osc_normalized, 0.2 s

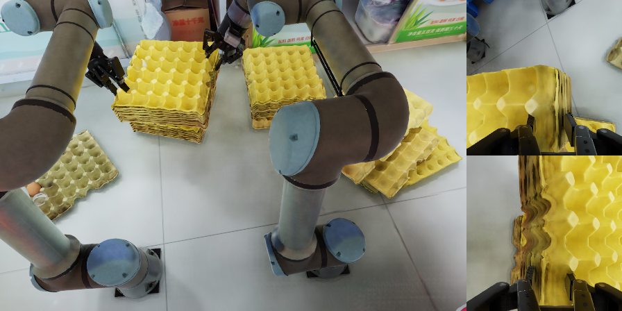R 586 8 322, -2 52 -86, 20 84 50, 40. L 504 307 310, -36 -42 -83, 19 84 -50, 40. Camera -143 -6 962, 50 -3 -87, -9 -100 -1

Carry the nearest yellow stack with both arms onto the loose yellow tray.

[0.059, 0.028, -0.036, -0.001, -0.005, -0.006, 1.00, 0.066, 0.026, -0.033, -0.001, 0.001, -0.014, 0.98]
